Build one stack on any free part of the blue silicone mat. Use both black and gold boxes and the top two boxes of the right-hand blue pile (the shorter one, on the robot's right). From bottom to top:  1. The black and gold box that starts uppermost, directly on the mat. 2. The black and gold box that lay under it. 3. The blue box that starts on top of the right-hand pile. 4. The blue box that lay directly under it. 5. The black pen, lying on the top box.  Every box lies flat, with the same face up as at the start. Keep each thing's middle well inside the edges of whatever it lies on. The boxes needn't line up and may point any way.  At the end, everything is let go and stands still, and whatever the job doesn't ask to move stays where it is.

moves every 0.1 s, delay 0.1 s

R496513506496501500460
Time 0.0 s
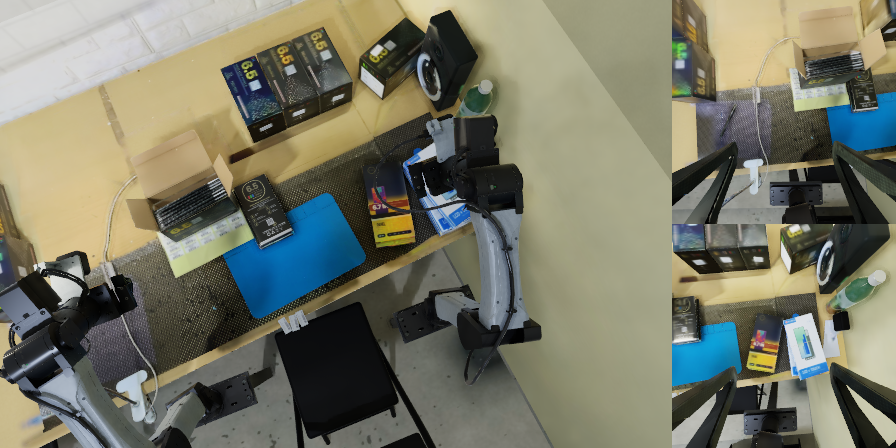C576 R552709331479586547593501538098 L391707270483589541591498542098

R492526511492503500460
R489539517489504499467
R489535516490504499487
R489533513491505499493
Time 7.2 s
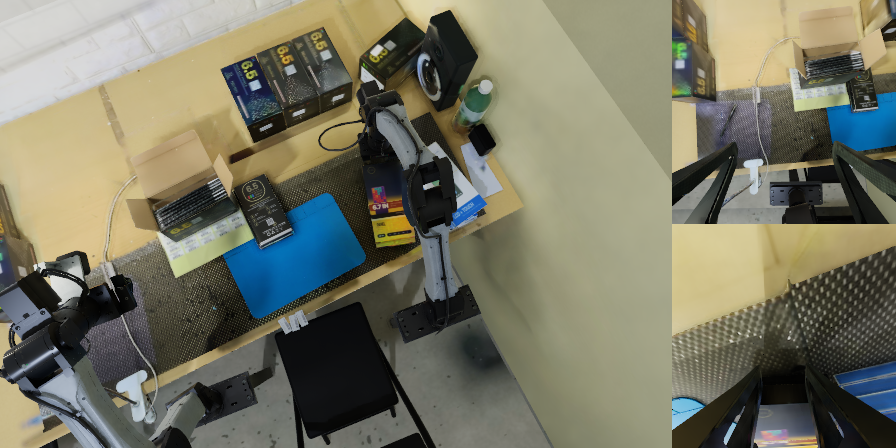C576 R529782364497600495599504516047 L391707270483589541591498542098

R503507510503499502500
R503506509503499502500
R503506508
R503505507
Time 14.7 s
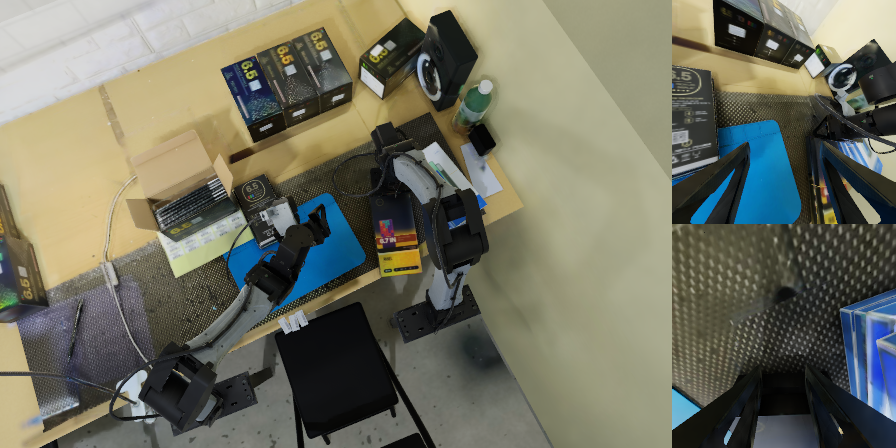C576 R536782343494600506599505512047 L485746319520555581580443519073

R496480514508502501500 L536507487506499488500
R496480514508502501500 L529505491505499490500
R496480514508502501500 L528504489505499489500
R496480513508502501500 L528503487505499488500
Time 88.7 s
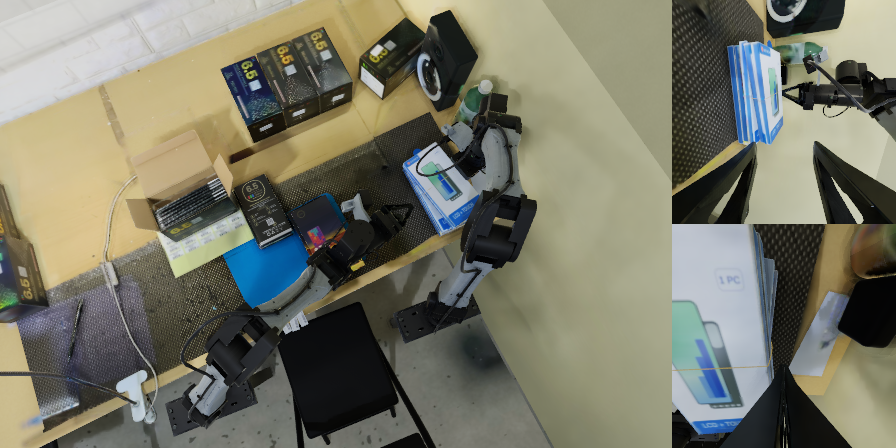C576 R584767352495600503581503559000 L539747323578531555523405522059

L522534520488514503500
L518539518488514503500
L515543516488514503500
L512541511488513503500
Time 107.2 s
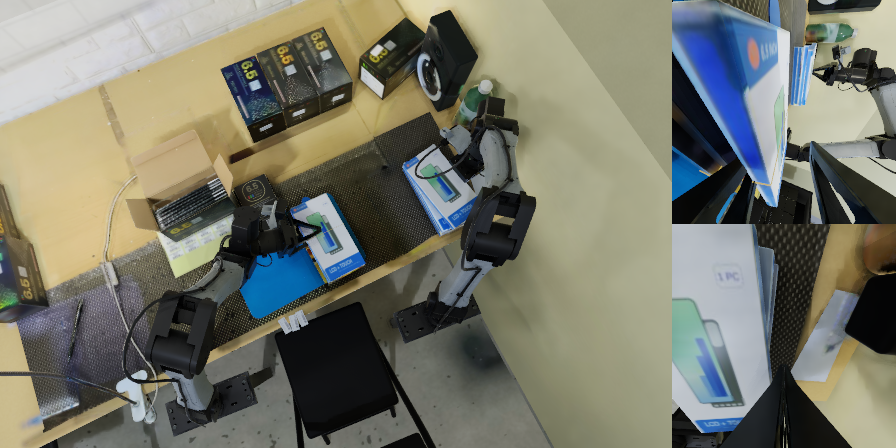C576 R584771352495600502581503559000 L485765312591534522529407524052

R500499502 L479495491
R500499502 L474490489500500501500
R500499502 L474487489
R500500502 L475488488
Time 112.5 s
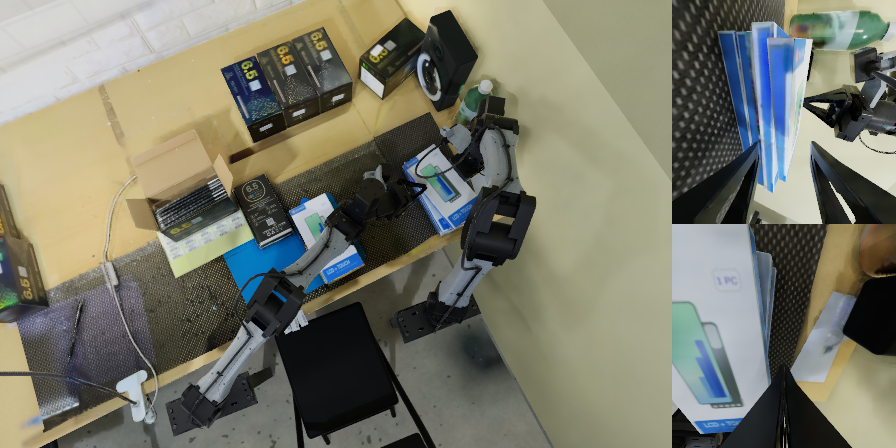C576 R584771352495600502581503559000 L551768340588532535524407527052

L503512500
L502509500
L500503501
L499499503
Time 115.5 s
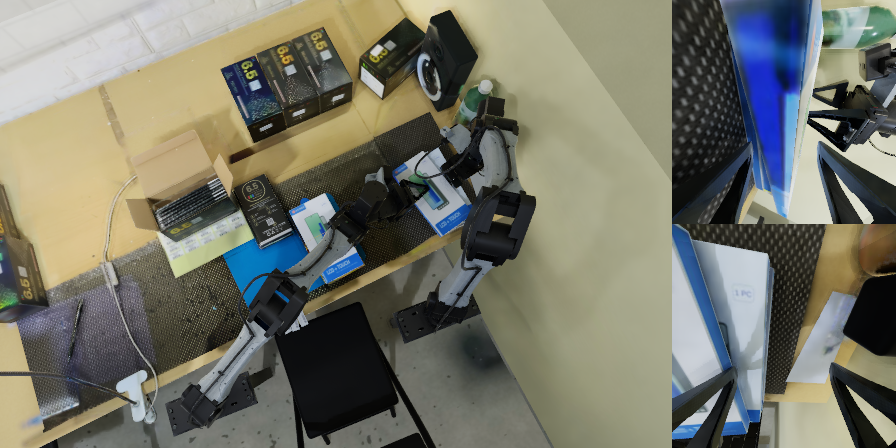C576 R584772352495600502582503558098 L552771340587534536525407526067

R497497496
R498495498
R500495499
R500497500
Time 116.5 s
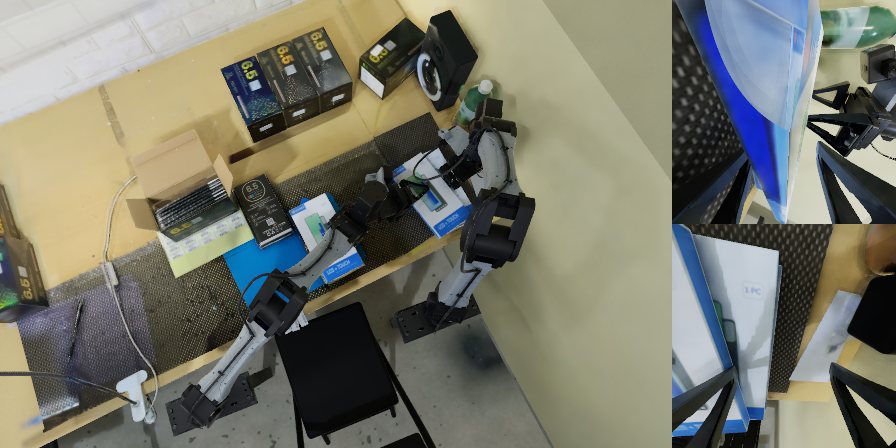C576 R583770351495600501581504558098 L552771340587534536525407526063

R500449496 L500484502502500498492
R500453493 L500484502502500498492
R499458490497500501500 L500484502502500498492
R499472489496500501500 L500469501503500497492
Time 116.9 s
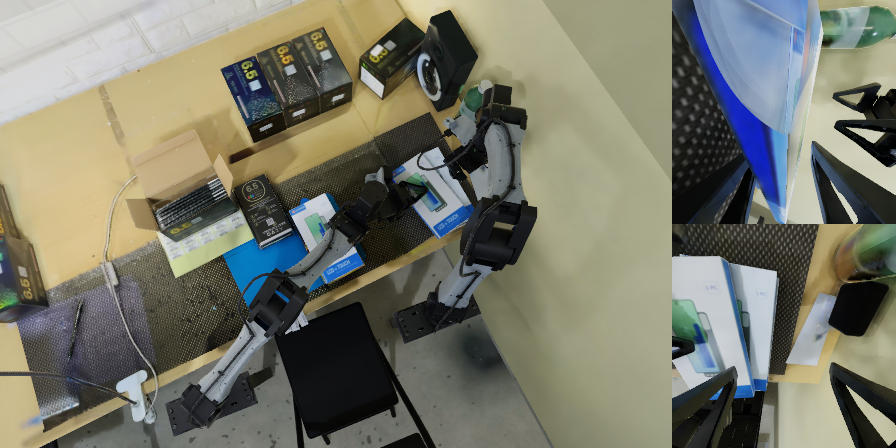C576 R583756352495600503581502558098 L552771340587534536525407526051

R499483489496500501500 L499454501504500496492
R499490489495500501500 L499440501505500495492
R499492492497500501500 L499440502505500495492
R501492501501500500500 L499448502505500495492
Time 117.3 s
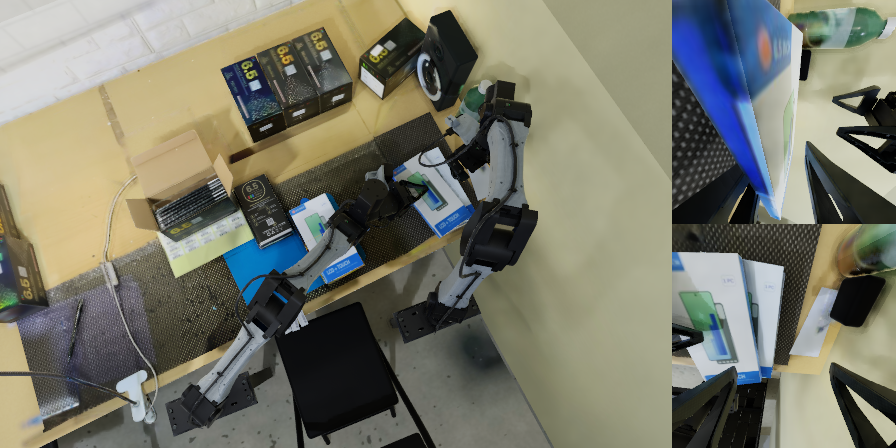C576 R583753349494600499581505558098 L552763340588531537523406524039

R503493508504500499500 L498459501504500496492
R503493508504500499500 L498466501503500497492
R503493508504500499500 L498465502503500497492
R503493508504500499500 L498463502503499497492
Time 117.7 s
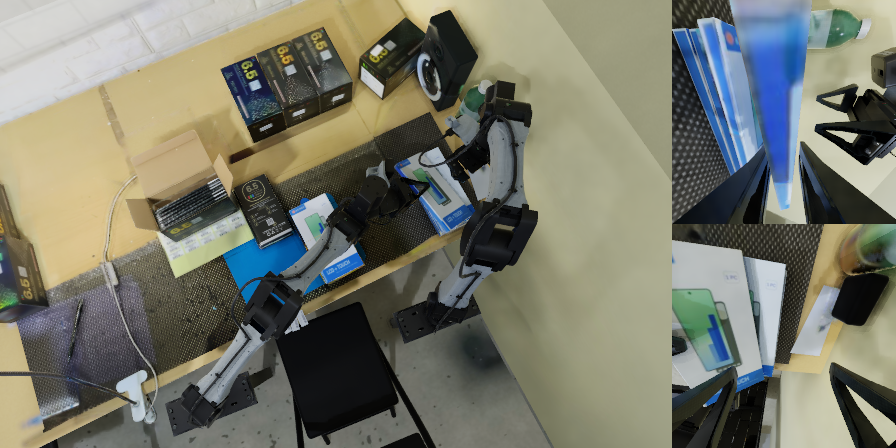C576 R583753349494600499581505558098 L552759340588531537523406524028

R503493508504500499500 L498459502504499496492
R503493508504500499500 L498455502504499496492
R502493508504500499500 L498454502505500495492
R502495506 L498454502505500495492
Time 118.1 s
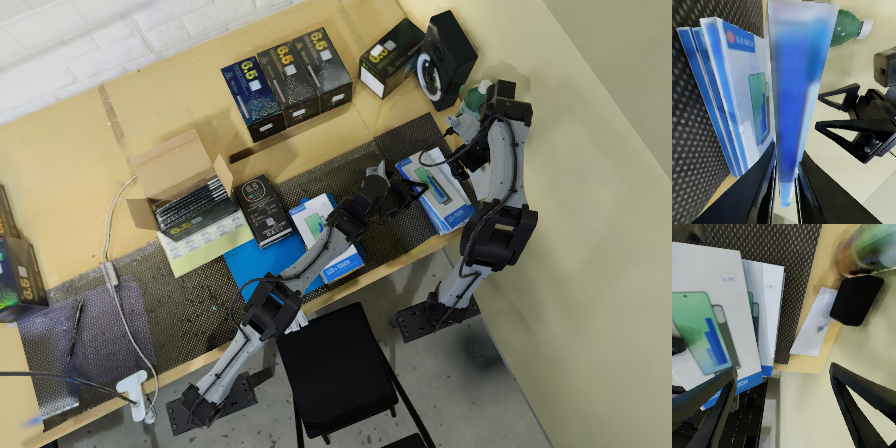C576 R583752350495600501581504558098 L552758339587532536524406525017

R502497503 L498453503505500495492
R501498501 L498453503505499495493
R501498501 L498451504505499495494
R501498501 L498449504506499494495
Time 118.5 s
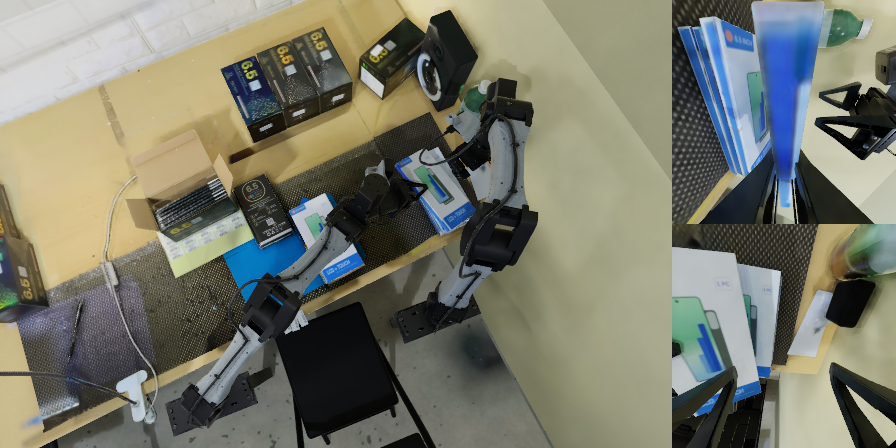C576 R583751350495600502581503558098 L551757339587534536525407527014

R501499501 L499448504507499494506
R501499501 L499443505508499492500
R501499501 L499439505509499492500
L499441505509500492500
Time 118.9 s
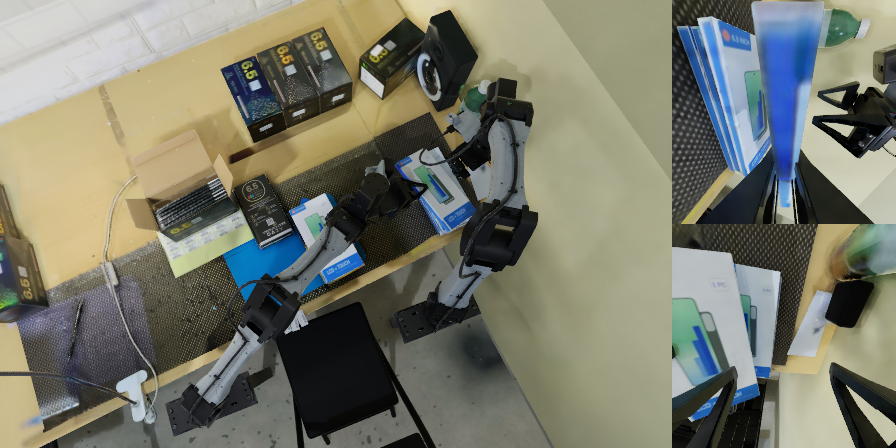C576 R583751351495600502581503558098 L551755339587534536525407526014

L499445504508500492500
L499461504506500494500
L500473504504499496500
L500481504503499497500
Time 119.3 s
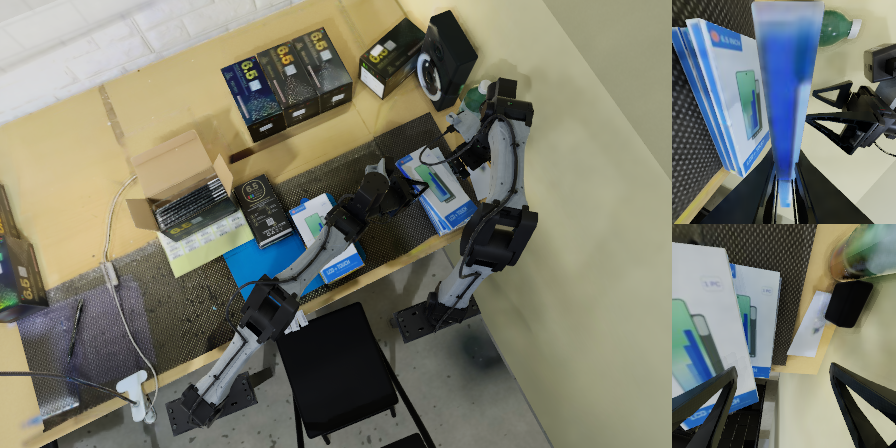C576 R583751351495600503581503558098 L551753339587533536525407526014

L500487504502499498500
L500491504502500498500
L501493504
L501496504502500498500
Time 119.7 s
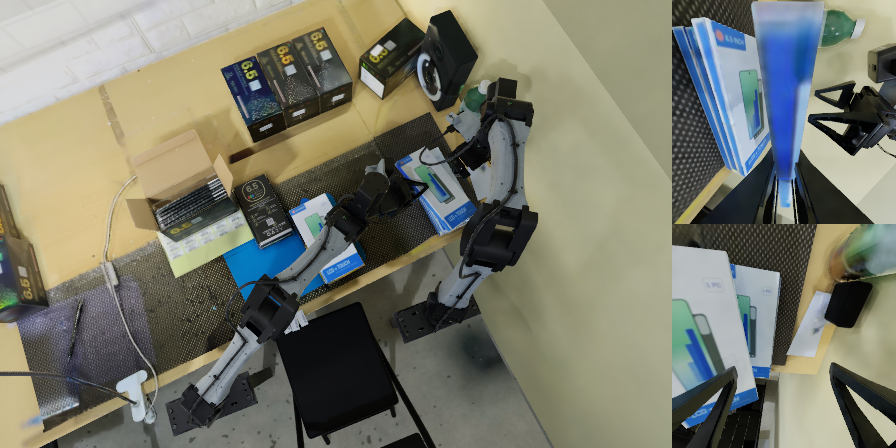C576 R583751351495600503581503558098 L551754338587534536525407527014

L501498504
L501500504501500499500
L501504504
L501506504
L501506504501500499500
L501506504
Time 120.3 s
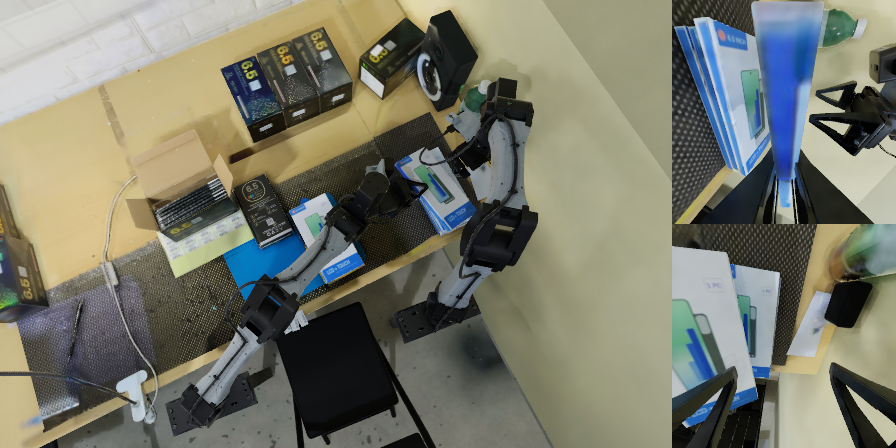C576 R583751351495600503581503558098 L551754338587535536526407527014

L501506504
L501506505
L501506505
L501505505
L501503505
L501500504
L501500504
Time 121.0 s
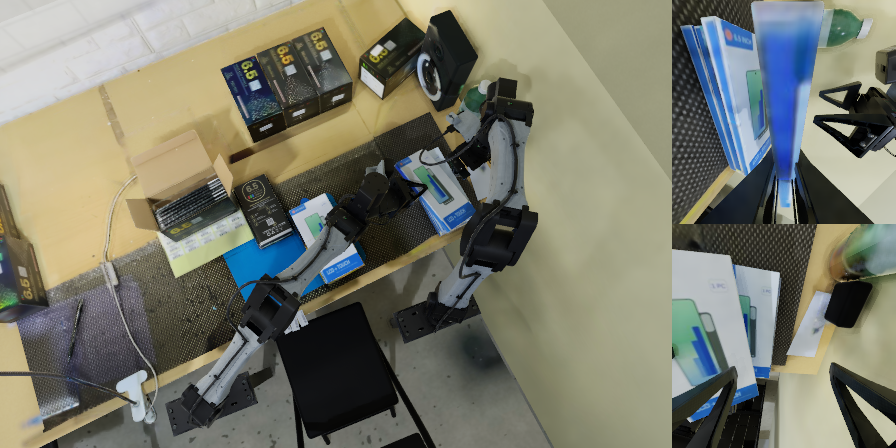C576 R583751351495600503581503558098 L551756338587535535526408528014

L501500505
L501500505
L501500505
L501500505
L501500504
L501499504
L501497503
L501495503
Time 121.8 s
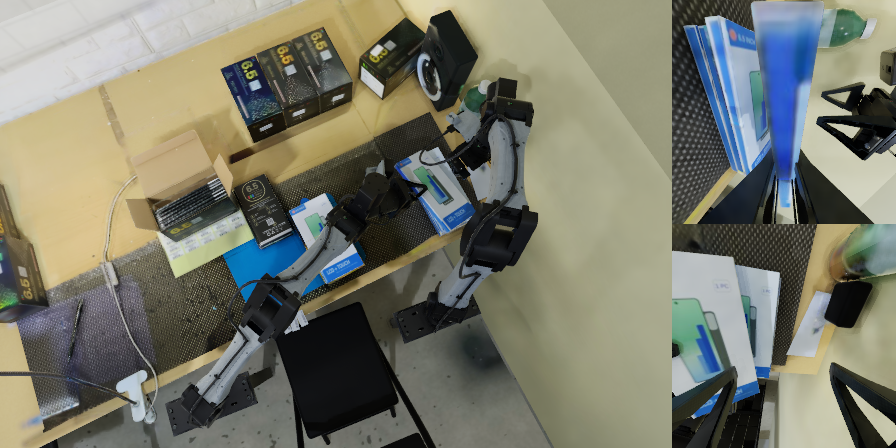C576 R583751351495600503581503558098 L551757339587536535526408528014

L501494503
L501494503
L486475498504501497500
L471456494506502496500
L458453491506503497500
L453436497509504494500
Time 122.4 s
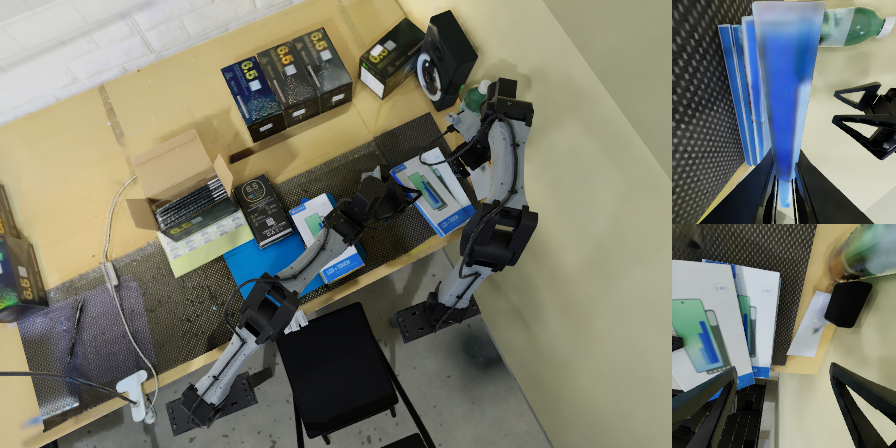C576 R583751351495600503581503558098 L545761335585540533531410531014

L454438500509504493500
L457449497509505494500
L459462490507507495500
L460469486506508496500
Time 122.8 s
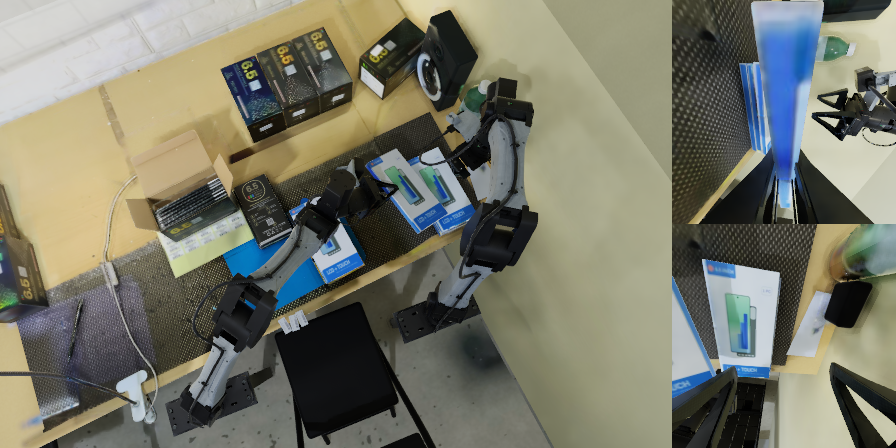C576 R583751351495600503581503558098 L529754337585539535530409529014

L472468488506507496500
L471465487507507495500
L469464484507507495500
L462466479506507495500
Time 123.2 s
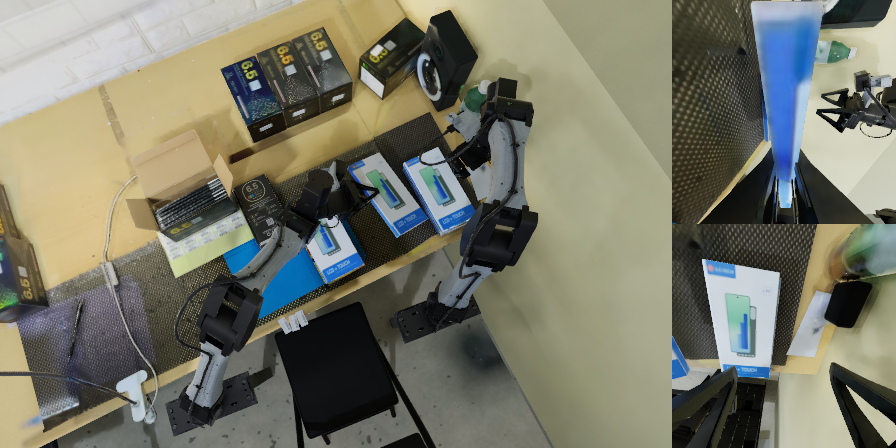C576 R583751351495600503581503558098 L519755334586540531532410529014

L471466485507506495500
L470467484507506495500
L470470479507507495500
L464474472506507495500
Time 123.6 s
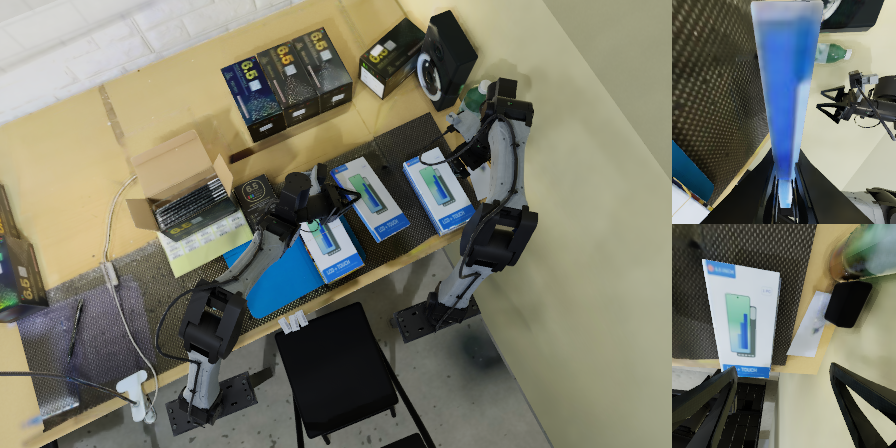C576 R583751351495600503581503558098 L508754330587540530532410529014

L473472479506506495500
L473472479507506494500
L473473474507507494500
L467478466505508494500
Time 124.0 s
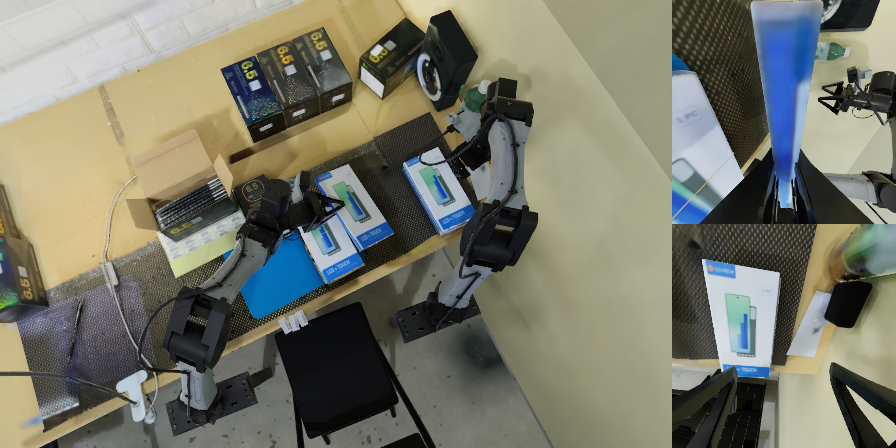C576 R583751351495600503581503558098 L498754325587540528532409528014

L475476474505507494500
L476478474506506494500
L476481469506507494500
L477485467505507494500
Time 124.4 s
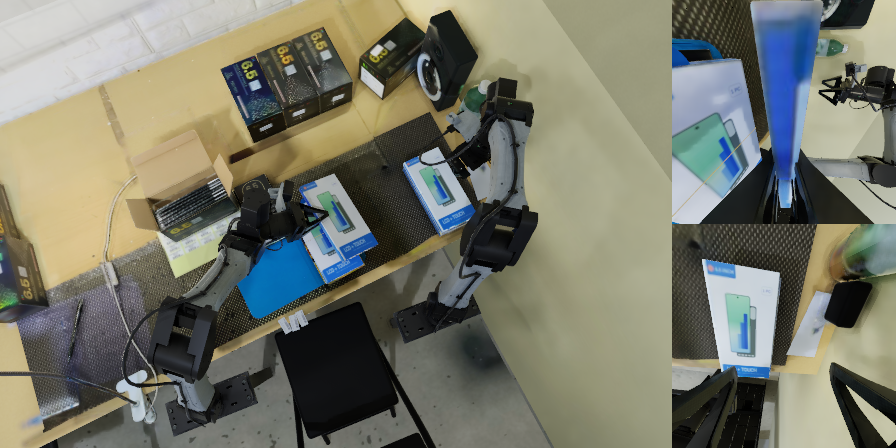C576 R583751351495600503581503558098 L489755318589538526531409527014

L484492473504506495500
L492497479503506495500
L498498481503506496500
L500499486502505496500
